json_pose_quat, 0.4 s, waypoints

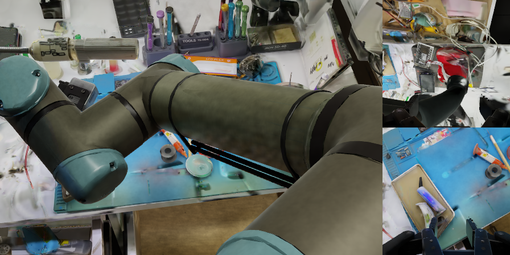R 499 140 90, 25 -10 -96, -49 -87 -3, 45. L 371 522 416, 48 -1 -88, 1 100 -1, 87. Camera -7 -3 845, 59 -5 -80, -13 -99 -4
{"right": {"position": [0.499, 0.140, 0.090], "rotation": [0.017, 0.958, -0.255, 0.133], "gripper": 0.045}, "left": {"position": [0.371, 0.522, 0.416], "rotation": [0.246, 0.002, 0.969, -0.004], "gripper": 0.087}}

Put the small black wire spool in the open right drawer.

{"right": {"position": [0.479, 0.040, 0.156], "rotation": [-0.009, 0.916, -0.397, 0.055]}}
